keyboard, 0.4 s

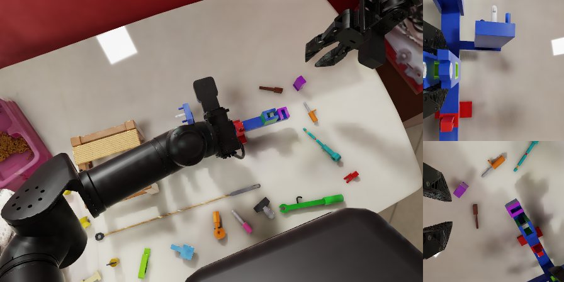R 275 771 418, -39 92 -7, -91 -37 20, 31. L 3 852 231, -8 96 25, 95 0 30, 36. Camera 942, 0 97 24, 100 0 0

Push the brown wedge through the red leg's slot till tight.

R> a4 f14 s4 i7 q14 j3 x1 L> x36
